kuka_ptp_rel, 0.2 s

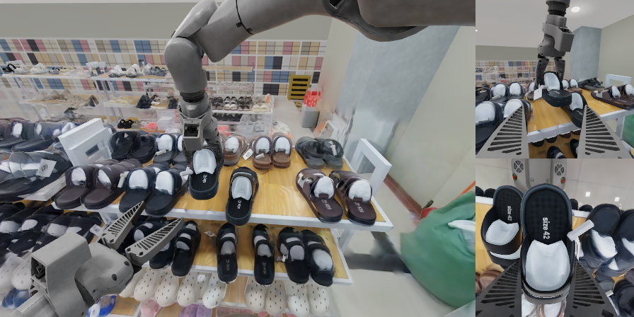R joints 56 13 -132 -62 25 28 57, 431 134 163, 30 1 -95, -2 100 1, 96. L joints 157 31 -25 -146 -30 -22 -9, 203 207 160, 91 -40 -10, -40 -92 0, 105. Base. Camera -100 26 515, 84 0 -55, 0 -100 1

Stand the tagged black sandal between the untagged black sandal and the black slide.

R: PTP_REL {A1 -0.48, A2 -0.06, A3 -0.50, A4 -1.09, A5 -0.55, A6 -1.02, A7 -1.26}
R: GRIP(56.0)
L: GRIP(105.8)
